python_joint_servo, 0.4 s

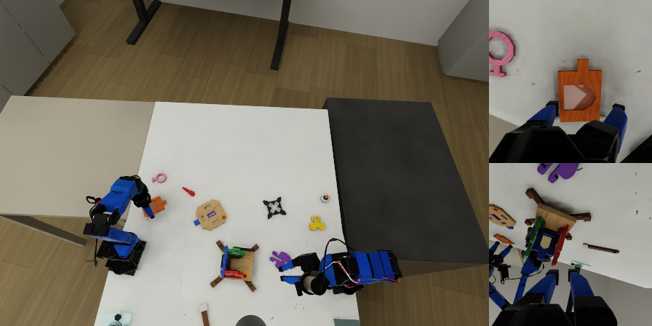R joints 5 -67 47 61 110, -30 -131 146, -10 75 -65, -92 -32 -23, 15. L joints -96 -5 34 60 -146, 165 297 26, 1 0 -100, -86 -50 -1, 59. Camera -90 -19 824, 47 2 -88, 8 -100 2
right.servo_j([0.081, -1.174, 0.825, 1.070, 1.926])
right.gripper.move(0.015)
left.servo_j([-1.673, -0.079, 0.591, 1.045, -2.545])
left.gripper.move(0.059)

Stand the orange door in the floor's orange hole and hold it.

left.servo_j([-1.670, -0.015, 0.642, 0.933, -2.529])
